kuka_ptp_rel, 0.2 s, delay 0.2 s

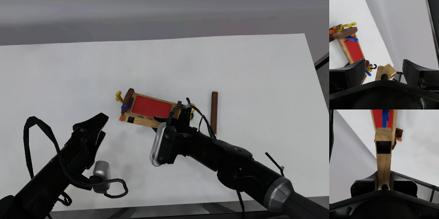R joints 37 99 -50 -43 -12 6, 315 32 238, 54 64 -55, -84 32 -44, 17. L joints -22 62 -26 56 -10 45, 294 163 293, 79 -44 -43, 32 -30 90, 65. Camera 177 18 774, 31 -1 -95, -3 -100 0

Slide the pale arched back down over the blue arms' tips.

R: PTP_REL {A1 0.52, A2 8.38, A3 -12.93, A4 5.34, A5 13.32, A6 -4.71}
R: GRIP(1.3)
L: PTP_REL {A1 2.30, A2 -1.58, A3 -1.75, A4 -5.73, A5 6.67, A6 -5.88}
L: GRIP(64.5)
